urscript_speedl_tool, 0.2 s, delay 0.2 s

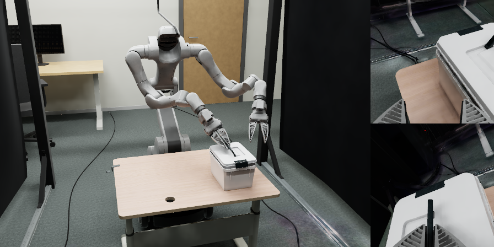R 220 710 1599, 53 55 -65, -82 53 -22, 8. L 393 711 1683, -13 68 -72, -98 -1 17, 67. Camera 904, 0 34 94, 100 0 0

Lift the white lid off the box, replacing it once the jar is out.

speedl(in_tool([0.116, 0.170, -0.077, 0.00, 0.01, 0.00]), a=5) # right
rq_move(255) # right
speedl(in_tool([0.033, 0.109, 0.043, 0.17, -0.01, -0.17]), a=5) # left
rq_move(114) # left
